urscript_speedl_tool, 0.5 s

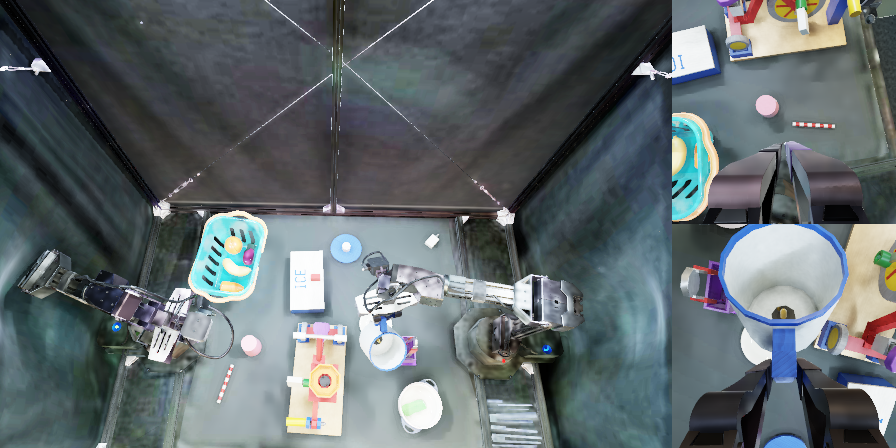R 137 1045 250, -5 99 -16, -97 -9 -21, 17. L -289 943 183, 38 92 -8, -20 0 -98, 0. Camera 1247, 2 90 44, 100 -2 0

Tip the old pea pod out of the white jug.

speedl(in_tool([-0.106, -0.023, 0.002, -0.13, 0.28, 0.65]), a=5) # right
rq_move(255) # right
speedl(in_tool([0.000, 0.000, 0.000, 0.00, 0.00, 0.00]), a=5) # left
rq_move(255) # left
